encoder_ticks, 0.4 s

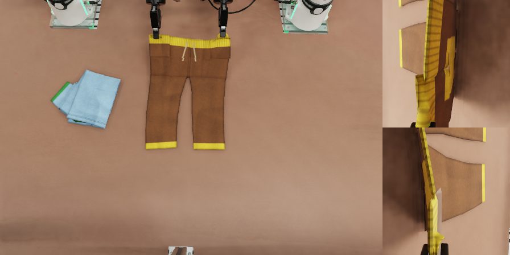R joints 63 10 28 -147 -77 114 64, 187 -122 120, 85 0 -53, 53 -2 85, 12. L joints -58 9 -35 -148 74 110 -63, 178 139 123, 86 3 -51, -51 2 -86, 12. Camera 873 28 1040, -32 -1 -95, -2 100 0
2763,2167,2372,379,1166,3342,2771,12,1389,2153,1647,365,2887,3302,1329,12

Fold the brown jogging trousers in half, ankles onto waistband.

2814,2292,2376,422,1152,3266,2858,0,1326,2308,1652,436,2942,3232,1218,0
